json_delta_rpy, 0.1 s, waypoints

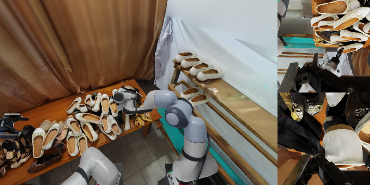R 595 235 200, 57 11 -81, -42 89 -17, 63. L 174 693 465, 36 -61 -71, 86 51 0, 88. Camera -129 70 1092, 68 -2 -73, 0 -100 3

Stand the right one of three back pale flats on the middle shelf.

{"right": {"position": {"x": -4.7, "y": -4.6, "z": 44.6}, "rotation": {"roll": -0.8, "pitch": 0.1, "yaw": 0.4}, "grip": 0.28}, "left": {"position": {"x": -0.4, "y": -0.2, "z": -0.1}, "rotation": {"roll": 0.3, "pitch": -0.1, "yaw": 0.0}}}
